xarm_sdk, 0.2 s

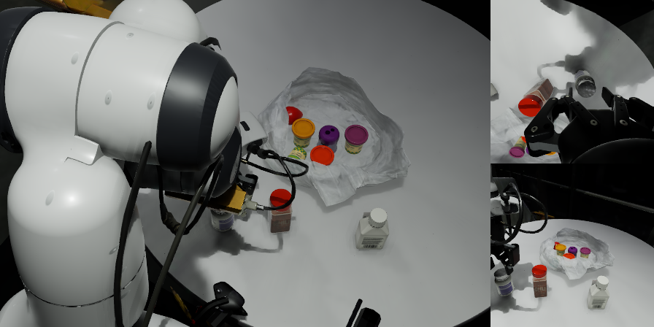R 393 93 97, 3 0 -100, -21 98 0, 62. Camera -90 -233 1101, 48 27 -83, 48 -87 0
arm.set_servo_cartesian([393.5, 93.2, 97.4, -179.9, 1.5, -168.0])
arm.set_gripper_position(599)

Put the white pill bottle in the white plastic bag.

arm.set_servo_cartesian([392.8, 93.8, 79.5, -179.9, 0.0, -168.0])
arm.set_gripper_position(593)
